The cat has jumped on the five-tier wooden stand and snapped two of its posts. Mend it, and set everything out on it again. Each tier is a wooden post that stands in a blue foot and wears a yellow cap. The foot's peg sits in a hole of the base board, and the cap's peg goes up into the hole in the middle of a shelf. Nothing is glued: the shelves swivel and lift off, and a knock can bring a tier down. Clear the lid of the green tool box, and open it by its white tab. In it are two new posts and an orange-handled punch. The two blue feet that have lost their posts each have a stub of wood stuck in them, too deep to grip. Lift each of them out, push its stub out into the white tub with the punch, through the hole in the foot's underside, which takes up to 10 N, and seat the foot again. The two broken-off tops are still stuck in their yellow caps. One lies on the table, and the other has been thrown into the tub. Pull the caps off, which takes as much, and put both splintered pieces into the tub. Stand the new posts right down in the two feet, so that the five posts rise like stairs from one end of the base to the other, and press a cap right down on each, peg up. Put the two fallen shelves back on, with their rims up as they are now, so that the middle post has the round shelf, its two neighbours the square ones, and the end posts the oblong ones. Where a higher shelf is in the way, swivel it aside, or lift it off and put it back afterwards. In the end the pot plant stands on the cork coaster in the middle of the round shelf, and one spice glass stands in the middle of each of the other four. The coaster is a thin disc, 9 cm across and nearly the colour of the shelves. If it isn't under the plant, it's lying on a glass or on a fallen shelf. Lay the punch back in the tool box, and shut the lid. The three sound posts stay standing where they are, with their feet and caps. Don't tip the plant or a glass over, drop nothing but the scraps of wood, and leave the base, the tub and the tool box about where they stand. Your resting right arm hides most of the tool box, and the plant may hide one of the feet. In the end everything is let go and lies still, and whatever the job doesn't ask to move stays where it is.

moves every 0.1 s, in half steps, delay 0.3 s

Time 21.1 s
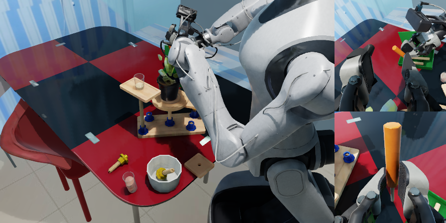C539 R507650539408530475471491595016e626581563 L512611507491510599594533505035e553650390

R491422423491462550490 Le485494488
R493438440492472540490
R492452455494480530490
R495476477499490515490
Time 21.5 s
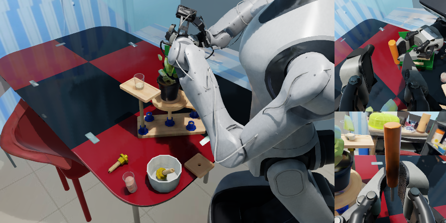C539 R506632523414492450452482586016e619586566 L511612507491510599594533506035e552649389

R496492492501496504490
hold
hold
hold
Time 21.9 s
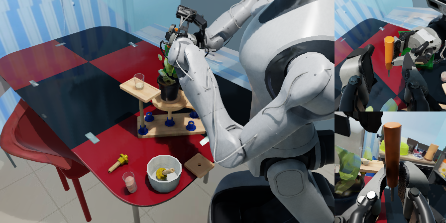C539 R505624515423476441445477580016e613590568 L511612507491510599594534505035e552649388

hold
hold
hold
hold
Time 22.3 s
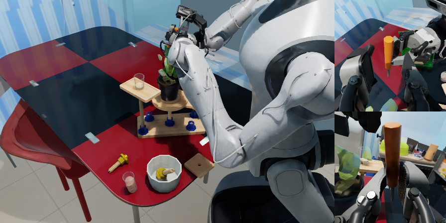C539 R505624515423476441445477580016e613590568 L511612507491510599594533505035e551648388

L495506520493512502495
L488512540487524506495
L486508546490518505500
L491504544495508502500e455460514
L502504537e467470503
L501506528
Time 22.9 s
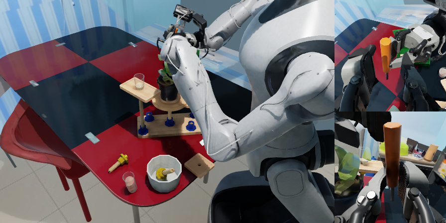C539 R505624515423476441445476580016e613590568 L510614512500515599593535495031e546644391

L502504513
L502500505
L501498503500500500469
L501498503500500500469
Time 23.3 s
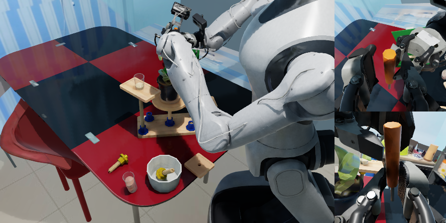C539 R505624515423476441445476580016e613590568 L510615518503517599593536492031e540639393

L501498503500500500481e488492492
L502498501500500500484e489492490
L502500501499502502483
L502500501502500501484
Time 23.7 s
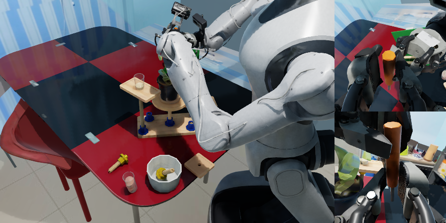C539 R505624515423476441445476580016e613590568 L510615519502517599593536492017e540639393

hold
hold
hold
hold
